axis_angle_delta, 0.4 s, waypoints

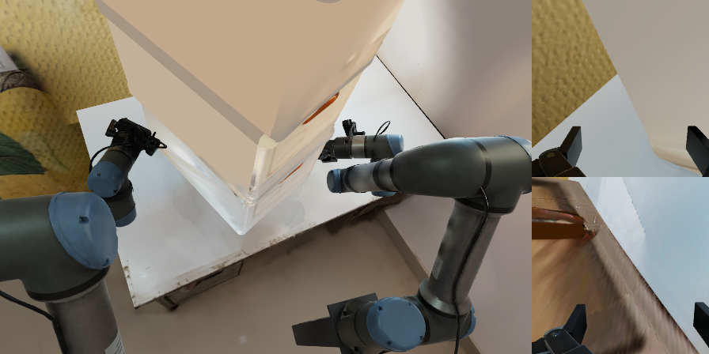R 589 -373 77, 42 73 -53, -19 -50 -84, 88. L 722 160 127, 85 -24 -47, -43 -83 -36, 88. Camera 64 33 1002, 42 -23 -88, -24 -96 14

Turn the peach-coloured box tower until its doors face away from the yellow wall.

right position: -0.5 0.5 -0.6; rotation: -0.06 -0.12 0.99 0.6
left position: 1.7 -1.6 0.2; rotation: -0.03 -0.21 -0.98 3.0
